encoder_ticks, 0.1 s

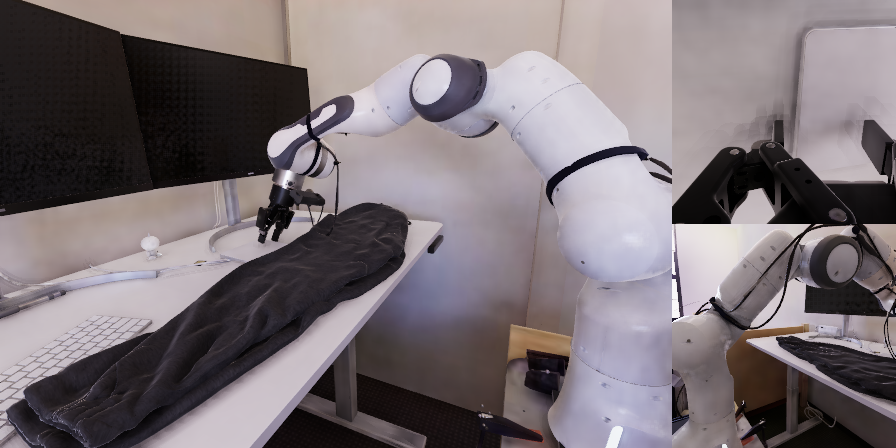R joints -32 42 20 -77 7 131 -21, 773 -182 18, 30 24 -93, -3 97 24, 60. Camera 148 534 297, 47 -85 -25, -88 -47 -4
1683,2528,2275,1173,2128,3539,1806,60

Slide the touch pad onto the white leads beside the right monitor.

1676,2523,2281,1155,2138,3567,1797,61
